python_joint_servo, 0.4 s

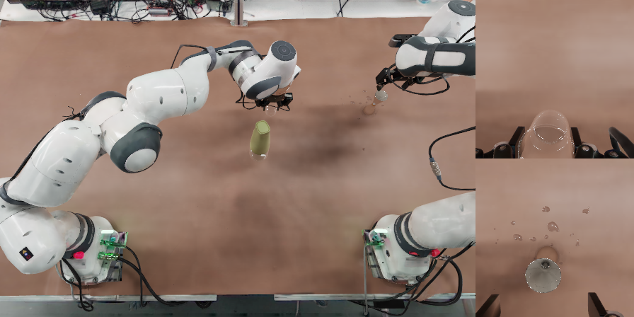R joints 6 0 -8 -137 0 139 -2, 497 -537 172, 0 0 -100, 1 -100 0, 83. L joints -49 60 -11 -58 15 120 -62, 475 -115 82, 9 -1 -100, 1 -100 1, 47. Camera -87 14 1043, 34 0 -94, 0 -100 0
right.servo_j([0.099, 0.004, -0.132, -2.396, 0.008, 2.431, -0.037])
right.gripper.move(0.083)
left.servo_j([-0.849, 1.039, -0.199, -1.005, 0.262, 2.102, -1.076])
left.gripper.move(0.047)

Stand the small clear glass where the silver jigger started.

right.servo_j([0.100, 0.001, -0.132, -2.397, 0.005, 2.428, -0.031])
left.servo_j([-0.845, 1.004, -0.205, -1.041, 0.255, 2.077, -1.077])
left.gripper.move(0.006)
